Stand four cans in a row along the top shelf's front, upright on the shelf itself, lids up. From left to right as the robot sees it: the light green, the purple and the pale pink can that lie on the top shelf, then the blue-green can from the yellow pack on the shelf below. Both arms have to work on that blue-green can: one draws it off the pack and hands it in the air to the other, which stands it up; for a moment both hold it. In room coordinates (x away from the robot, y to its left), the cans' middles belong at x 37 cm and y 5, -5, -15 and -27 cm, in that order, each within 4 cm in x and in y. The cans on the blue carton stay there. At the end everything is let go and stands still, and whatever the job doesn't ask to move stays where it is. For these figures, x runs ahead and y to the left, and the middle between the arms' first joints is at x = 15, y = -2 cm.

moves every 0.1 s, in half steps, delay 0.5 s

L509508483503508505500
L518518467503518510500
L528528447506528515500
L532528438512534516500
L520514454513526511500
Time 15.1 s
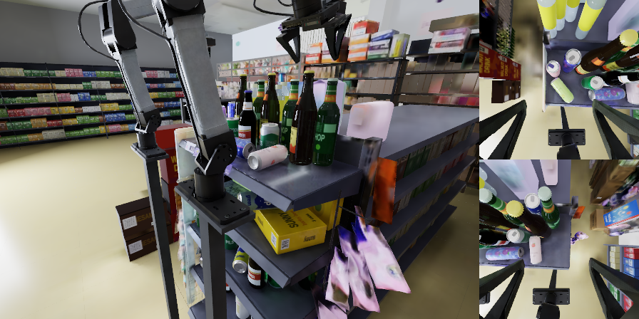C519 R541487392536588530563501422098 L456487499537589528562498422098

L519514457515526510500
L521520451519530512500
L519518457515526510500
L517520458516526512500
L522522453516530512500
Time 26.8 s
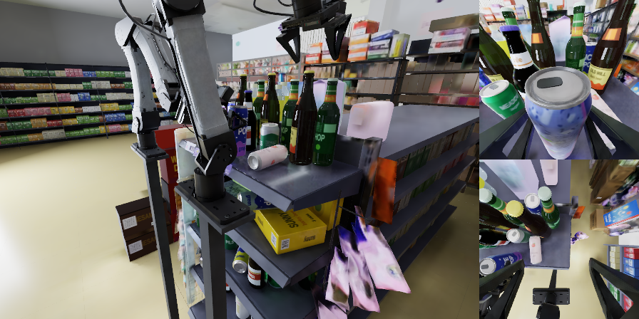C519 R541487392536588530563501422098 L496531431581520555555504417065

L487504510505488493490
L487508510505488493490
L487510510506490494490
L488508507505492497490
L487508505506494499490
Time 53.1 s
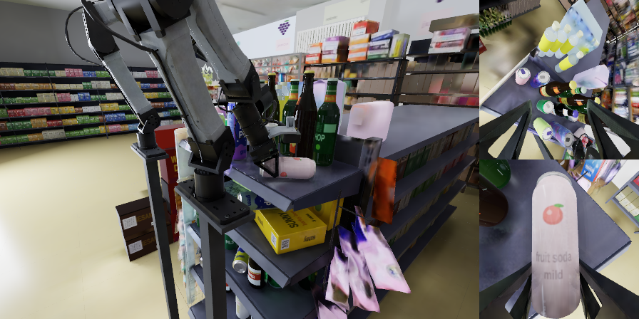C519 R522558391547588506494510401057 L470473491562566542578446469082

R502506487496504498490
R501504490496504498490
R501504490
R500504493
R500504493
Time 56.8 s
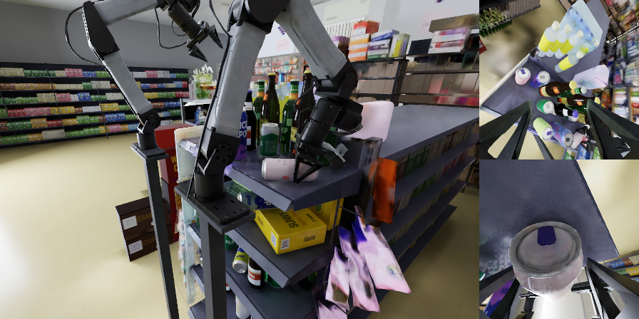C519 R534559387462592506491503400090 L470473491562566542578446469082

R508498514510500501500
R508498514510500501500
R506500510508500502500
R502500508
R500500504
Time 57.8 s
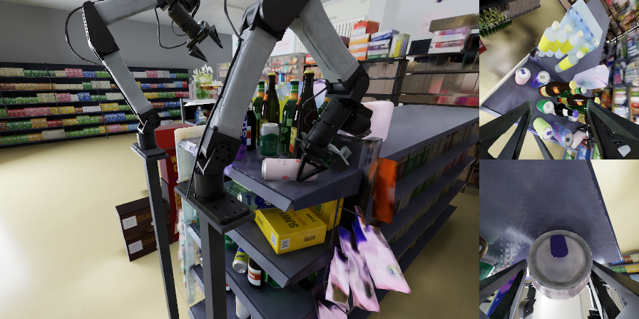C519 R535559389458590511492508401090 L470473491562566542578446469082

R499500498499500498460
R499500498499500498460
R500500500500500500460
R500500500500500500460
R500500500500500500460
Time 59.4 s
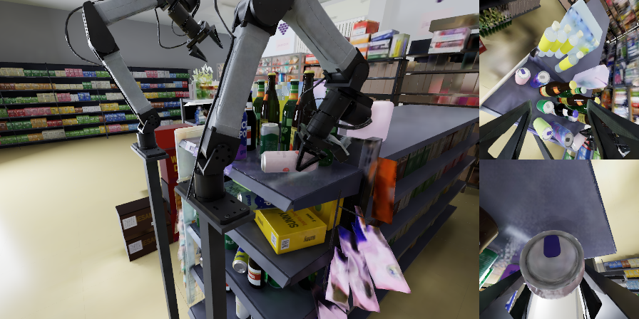C519 R535551389464592514501515401057 L470473491562566542578446469083

R470464517537466472490
R471464519537466472490
R472464520537466472490
R473466525539466471490
R472468528539464471490
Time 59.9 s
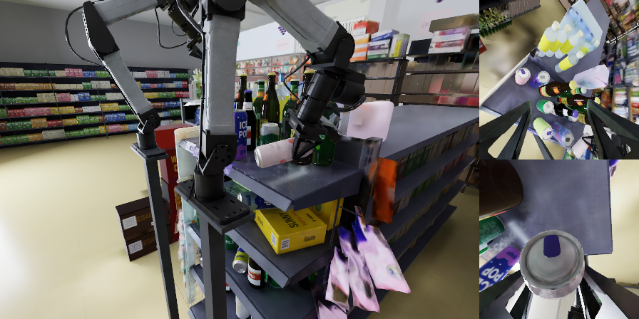C519 R529543389476594525524530408057 L470473491562566542578446469083

R473468529539464471490
R474468531539464471490
R475468533540466470490
R476468534540466470490
R477470536540466470490
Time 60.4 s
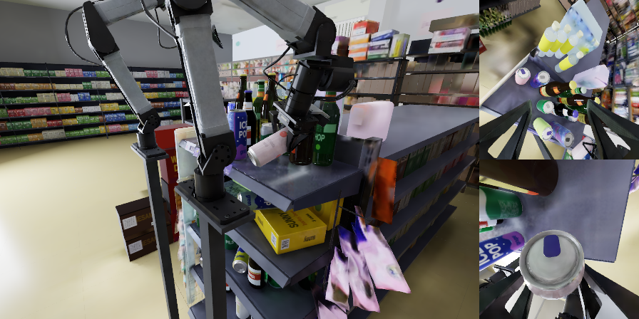C519 R524538391486591539550541424057 L470473491562566542578446469083

R477470541540464470490
R477470541541464472490
R475470542541464472490
R475470542542464469490
R475470542542464469490
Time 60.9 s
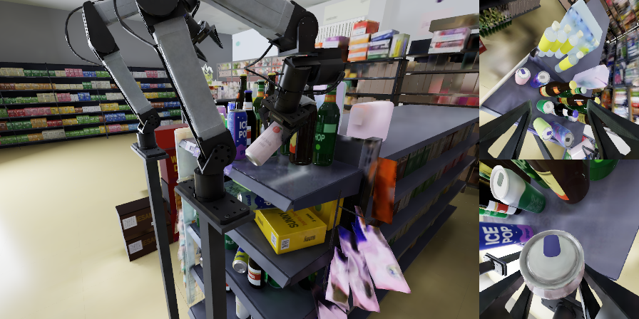C519 R521534395493585552570542442057 L470473491562566542578446469083

R474470543543462471490
R471470542543462471490
R470472540543462471490
R468474541542462469490
R466478540542460469490
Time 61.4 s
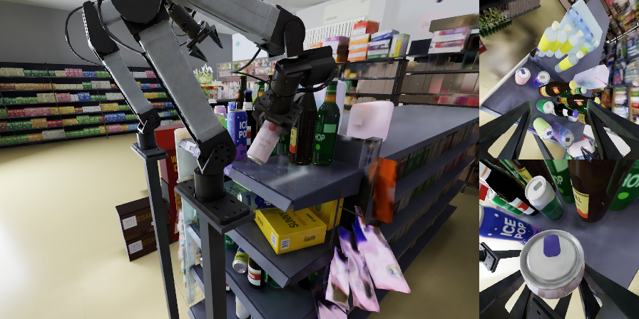C519 R518532401496574568588535467057 L470473491562566542578446469083

R463482540543460471490
R460488539543460471490
R459492537543460471490
R459502533536464479490
R462506526531470485490
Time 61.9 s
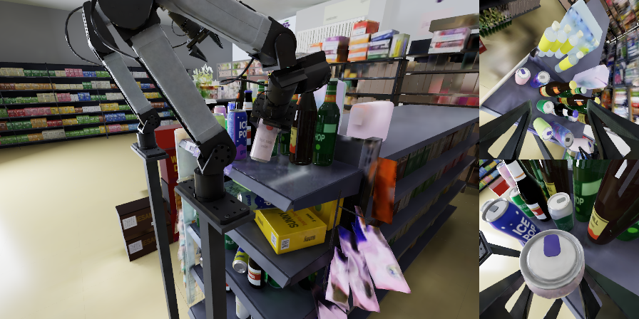C519 R515531406495561579598520491057 L470473491562566542578446469083

R468506521526476492490
R472506516520484498490
R477502513516488500490
R478502510515490503490
R480500509514490504490
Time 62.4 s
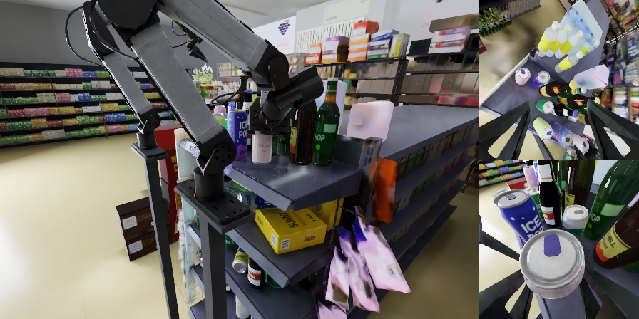C519 R512535410489550586599503511057 L470473491562566542578446469083

R481498511514490504490
R482502508513490502490
R481508506511492503490
R480508505508494502490
R481508504505494504490
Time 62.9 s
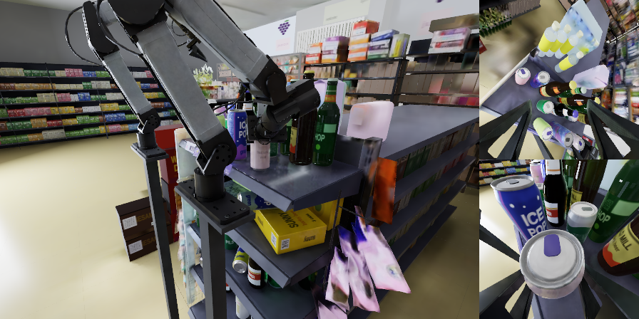C519 R511539411488548587599501513057 L470473491562566542578446469083

R482508501503496505490
R484508500503496505490
R484508500502496503490
R484508500
R487508501
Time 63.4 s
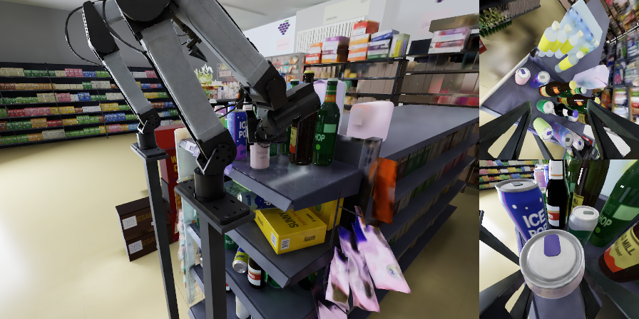C519 R511539412486544589599500515057 L470473491562566542578446469083

R488508500
R493508500
R495508499
R496508498
R496508498
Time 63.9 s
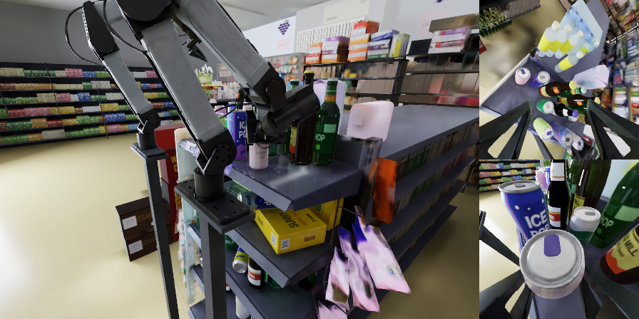C519 R509539412485542590599500517057 L470473491562566542578446469083

R496508498
R499508498497500502538
R499508498497502502538
R502504499496502500528
R507492500
R508488502
R508486502
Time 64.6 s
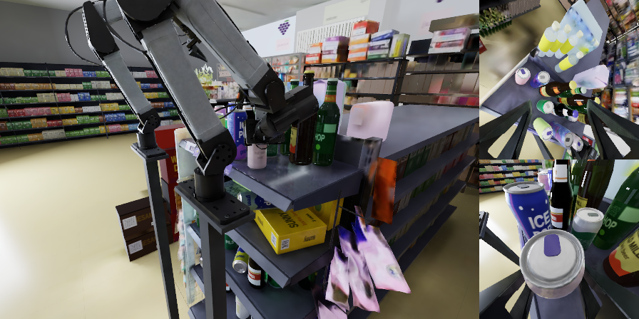C519 R508540412483542589598502518079 L470473491562566542578446469083

R510480497
R510474490503500498500
R515464482506500494500
R521456476507498489500
R524454473507496484500
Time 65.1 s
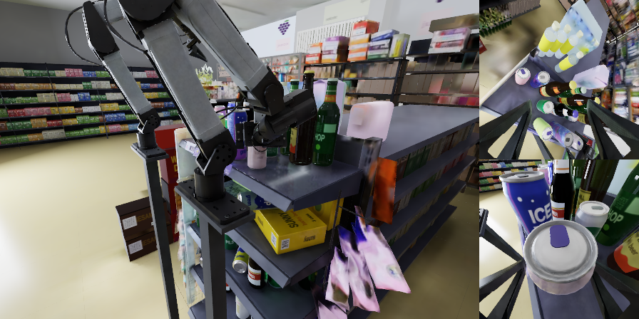C519 R508541412484544588598502517094 L470473491562566542578446469083

R524456470509496479500
R524458470510496481500
R523456471511494480500
R524444473513494479500
R525434474513494474500
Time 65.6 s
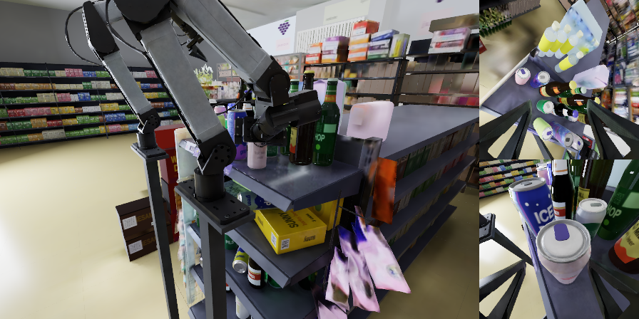C519 R507537407482546587598510515094 L470473491562566542578446469083

R522426474505490472500
R516424472495486471500
R516454479494488473500
R514484488494492478500
R508498493498496488500
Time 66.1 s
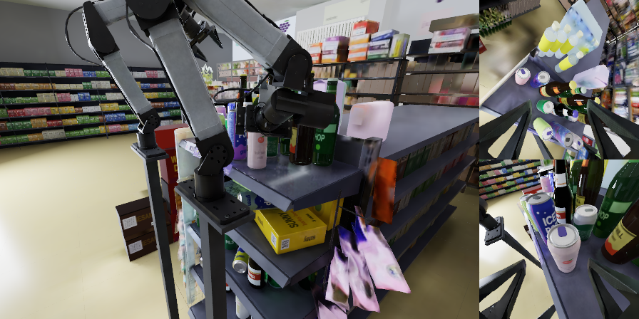C519 R508528400481545587598511516094 L470473491562566542578446469083

R508496493498498492500
R509496495499500494500
R510494497
R506496499
R504498500
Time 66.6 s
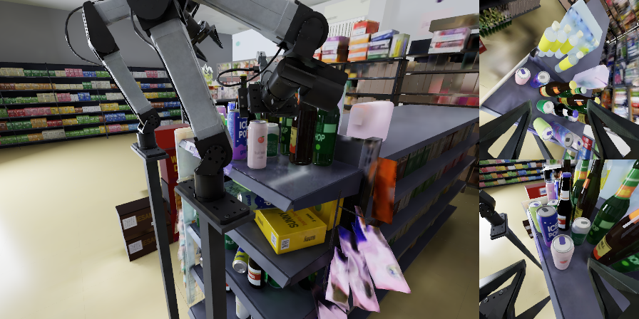C519 R509520397480548585598501522094 L470473491562566542578446469083

hold
R494484497491492489500
R485468495482484480500
R469468499472478475500
R458478503467472475500
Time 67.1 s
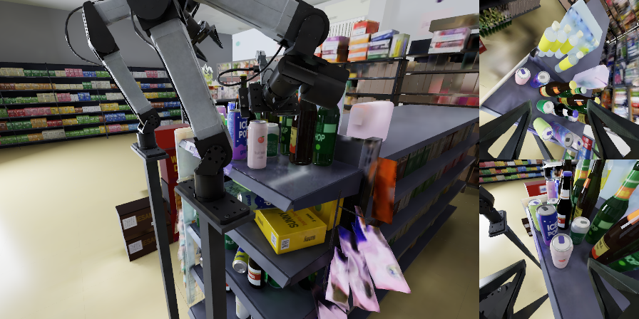C519 R510519396481549585598499522094 L470473491562566542578446469083

R452492504465474479500
R454500503464478481500
R455506502463480480500
R460508502462482478500
R462514499462484478500
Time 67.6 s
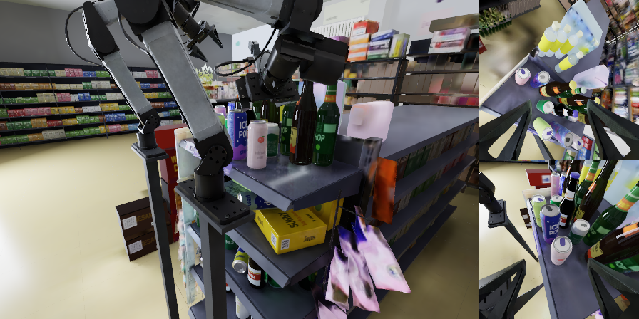C519 R507513397481561577593486534094 L470473491562566542578446469083

R466518497464486477500
R470522496467488478500
R475522496469490474500
R477524497471492473500
R480526498472494472500
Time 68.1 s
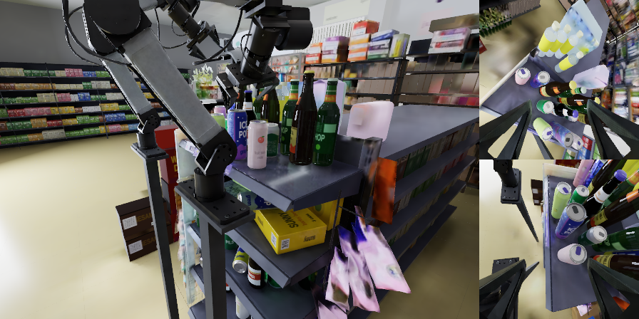C519 R495512399478578558579480557094 L470473491562566542578446469083

R483532498474494471500
R486536499476494470500
R486544499475494468500
R484556500472494468500
R483568503472494463500
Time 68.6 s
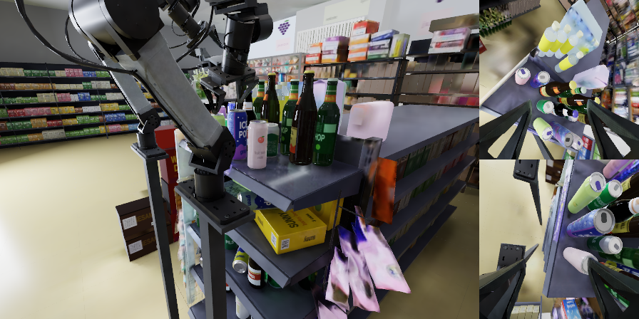C519 R485516399485591538561478576094 L470473491562566542578446469083

R482570505472494459500
R482572505475492457500
R482574508478492453500
R481576506481492451500
R481576506486490451500
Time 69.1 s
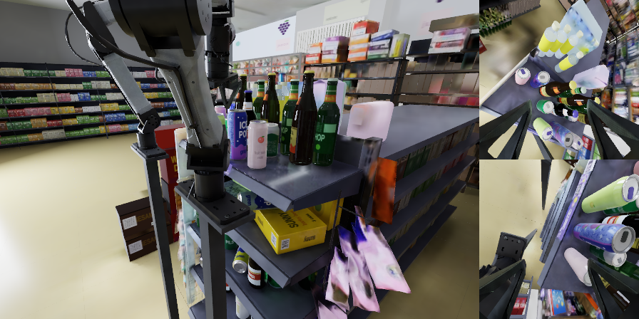C519 R478522400497597526545479587094 L470473491562566542578446469083

R480574505487490450500
R480574502490488450500
R482576501492488449500
R485578497492486449500
R487578494492484449500
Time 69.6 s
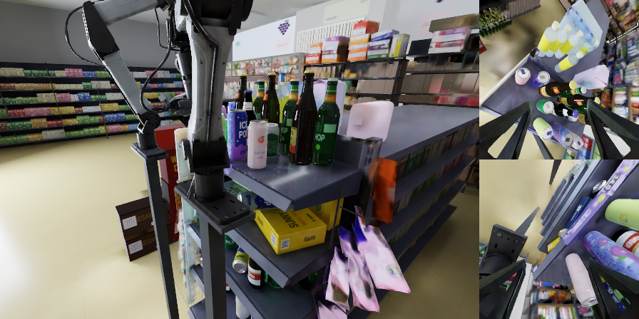C519 R470536402520597510526485595094 L470473491562566542578446469083

R487578494495482450500
R489574493497482454500
R490570494500480456500
R491560500501482462500
R492552502503482466500
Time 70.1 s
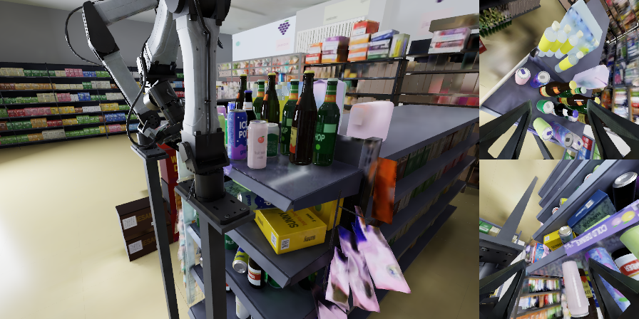C519 R462553402551586503507492599094 L470473491562566542578446469083

R497550502503482468500
R499552498502482471500
R507560496499480466500
R511568496497478463500
R520576495495474459500
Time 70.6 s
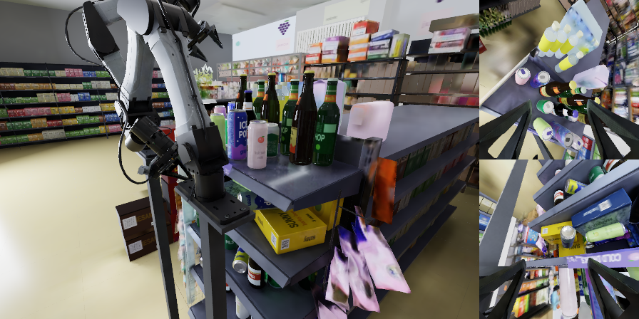C519 R460568400571570505494499600094 L470473491562566542578446469083

R528578496495474459500
R522552499499478470500
R529548502498478471500
R535552505498476471500
R538552501498478471500
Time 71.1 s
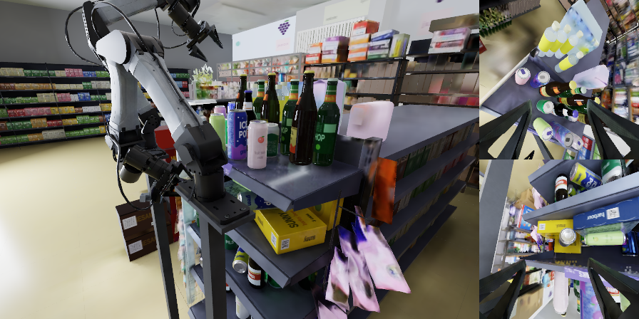C519 R462582398585552510483509598094 L470473491562566542578446469083

R549536502497480474500
R546524508499482482500
R548520512500482484500
R549514509497484483500
R540506505496486484500
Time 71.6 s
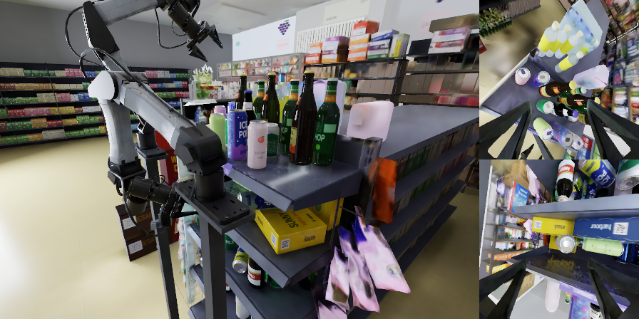C519 R468594397592536516476518596094 L470473491562566542578446469083

R538496501495488487500
R538494501497490490500
R542490497496492489500
R542488497496492489500
R539488496496492489500
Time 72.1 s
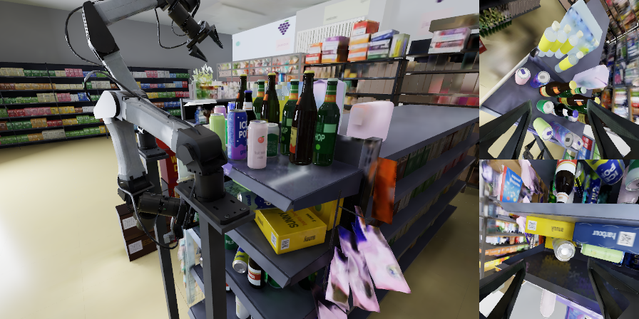C519 R473599399592532522471518594094 L470473491562566542578446469083

R539488496494492490500
R536488495494494490500
R529488495495494491500
R522488494495492491500
R519488494497492490500
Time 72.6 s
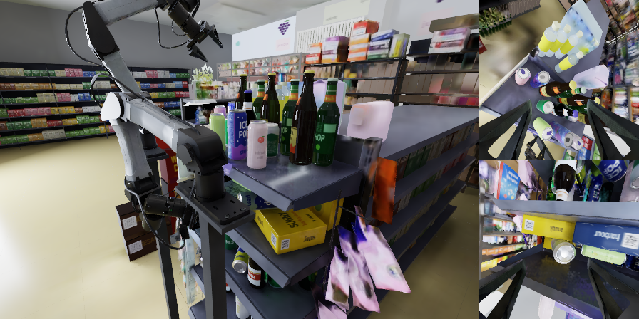C519 R477600400592532522471518594094 L470473491562566542578446469083

R518488495498492492500
R518490495498492492500
R517490493498494492500
R513492495496494493500
R510496497
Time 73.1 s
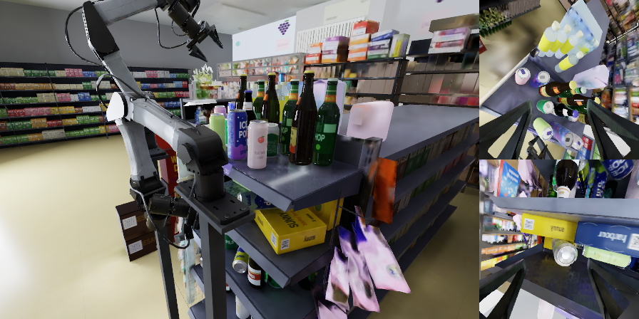C519 R479599400592531522471519594094 L470473491562566542578446469083

R507498496
R505500497
hold
hold
hold
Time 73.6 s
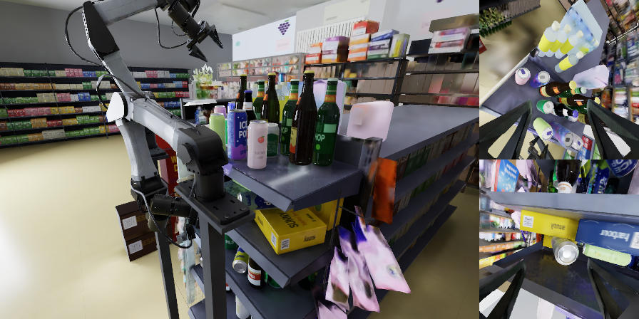C519 R481598400593529524469520593094 L470473491562566542578446469083

hold
R496494498509506504500
R492490498518510508500
R490484499532516512500
R487476501541520516500
R492478514543524519500
R497482527542526522500
R518494543532522519500
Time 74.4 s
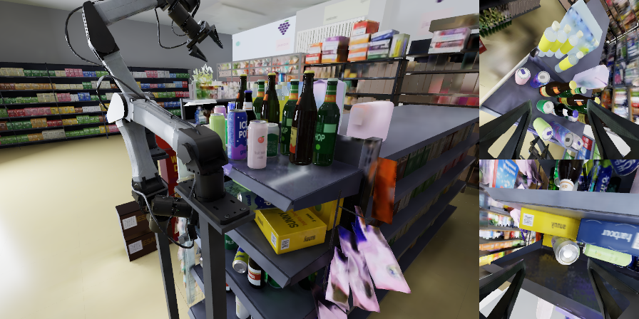C519 R482598400593528525469520593094 L470473491562566542578446469083

R530502557525516516500
R535500561515508510500
R535494561507502505500
R526490554
R522488547
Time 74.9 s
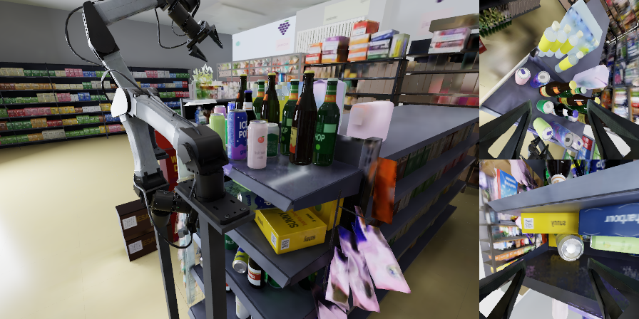C519 R484597403593532517483496598094 L470473491562566542578446469083

R517486538500494500500
R517486534
R515484531
R513484527
R514482524
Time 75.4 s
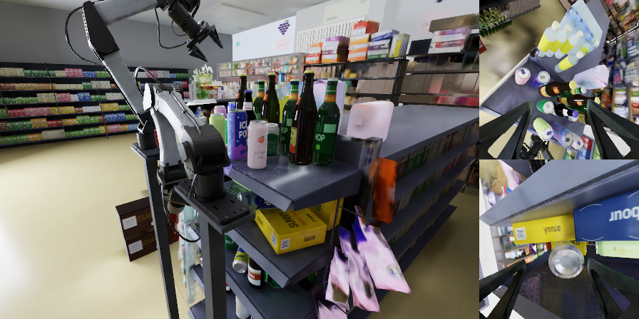C519 R492599409593535514488491599094 L470473491562566542578446469083

R515482522
R516482521
R516482521
R510482522
R508482523
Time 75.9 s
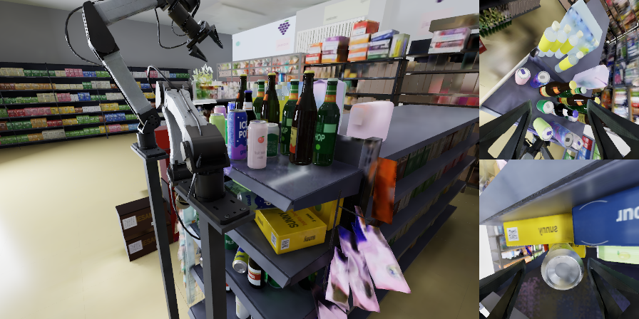C519 R497600411593535515487492599094 L470473491562566542578446469083

R508484523
R511482524
R513482523
R511482524
R508482523
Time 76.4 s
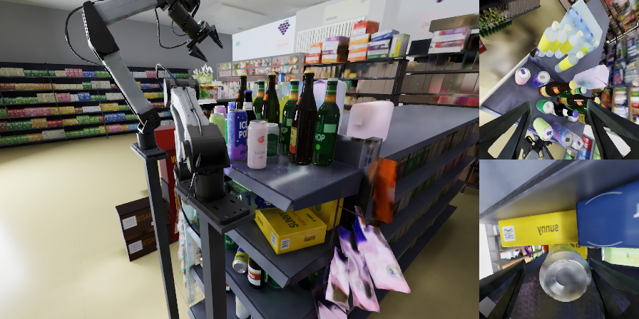C519 R501599411592535515487493599094 L470473491562566542578446469083

R503482521
R499484522
R497484523507500500500
R497486523507500500500
R497486523510500501500
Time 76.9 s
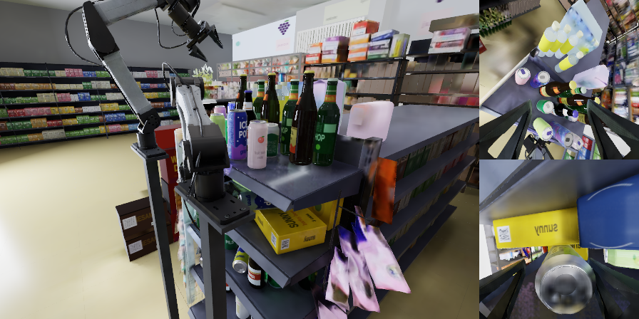C519 R504599412592535515487493599094 L470473491562566542578446469083

R497488518507500500500
R497492511
R499498505
hold
hold
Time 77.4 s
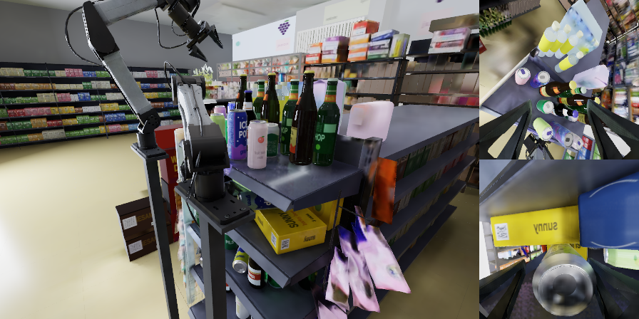C519 R504598413592535516486492599094 L470473491562566542578446469083

R499500503503500501460
R499500503503500501460
R499500503503500501460
R499500503503500501460
R499500503503500501460
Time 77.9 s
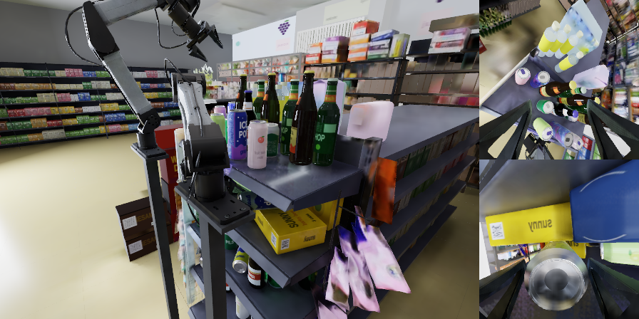C519 R504597414592535516486492599083 L470473491562566542578446469083

R499500503501500502460
R491496500
R481492499
R468488497
R460484498
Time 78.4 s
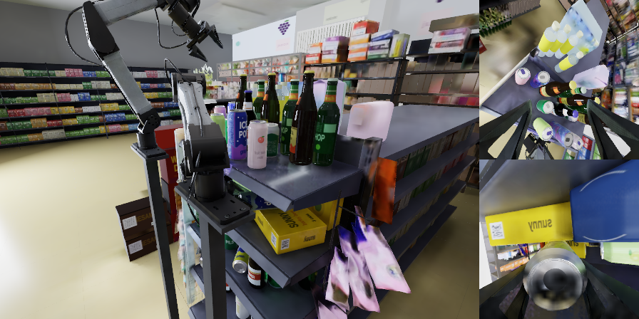C519 R504597414592535516486492599065 L470473491562566542578446469083

R451480498509498500490
R446476499512498498490
R435474491515492494490
R428474483516488491490
R429484476516484491490 L495520480494504506500
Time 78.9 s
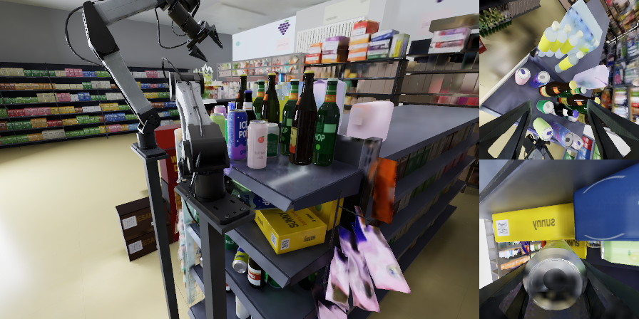C519 R501596412592537513488497599065 L470473491562566542578446469083

R436496469514484492490 L490538458487506510500
R451504463509486492490 L485556437481508515500
R460504463504488491490 L482560432477508516500
R467502466501488490490 L481560435477506516500
R461500465500484491490 L479560436477506516500
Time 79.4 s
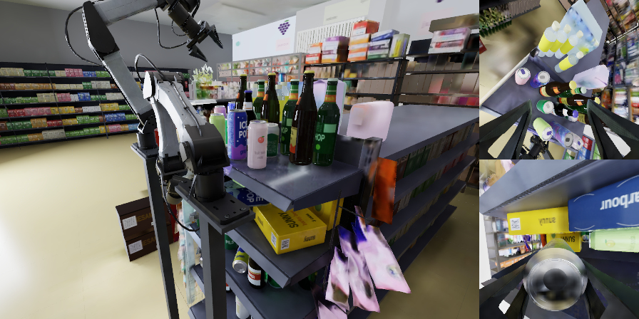C519 R485592411592536519482493598065 L470474490562566542578446469083

R455500461500478491490 L479562431477506516500
R449498460498476492490 L476560431475506517500
R472498468497484490490 L482542453481502511500
R477494467497482490490 L482542453481502511500
R473488465499478489490 L481550442479504512500
